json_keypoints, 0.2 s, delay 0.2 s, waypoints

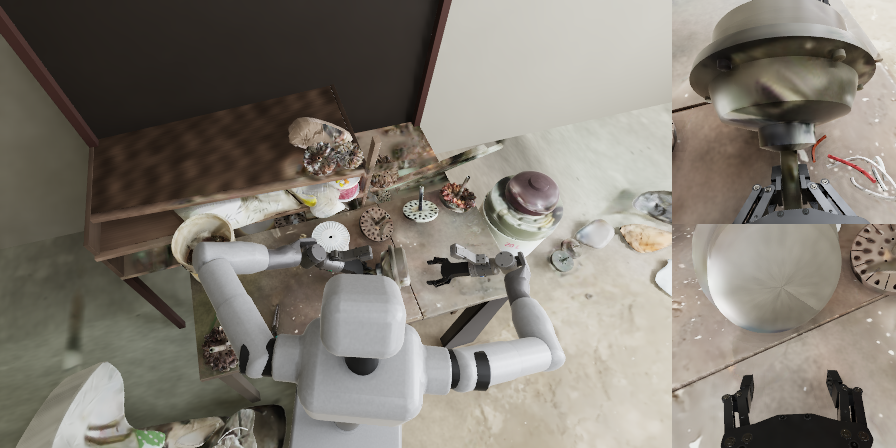R 405 -257 49, 7 85 -52, 100 -8 0, 71. L 389 -40 52, 12 -77 -63, -99 -15 -1, 15. Camera -192 46 1324, 52 3 -85, 7 -100 1
{"right": {"points": [396.4, -358.6, 111.9, 359.4, -253.0, 49.1, 449.7, -260.1, 49.4]}, "left": {"points": [373.9, 52.0, 127.9, 371.1, -42.8, 52.2, 406.0, -37.6, 52.6]}}

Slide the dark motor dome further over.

{"right": {"points": [396.4, -358.6, 111.7, 358.6, -253.3, 48.4, 450.2, -259.9, 49.3]}, "left": {"points": [370.9, 67.2, 101.0, 376.0, -33.5, 35.2, 395.8, -30.6, 35.4]}}
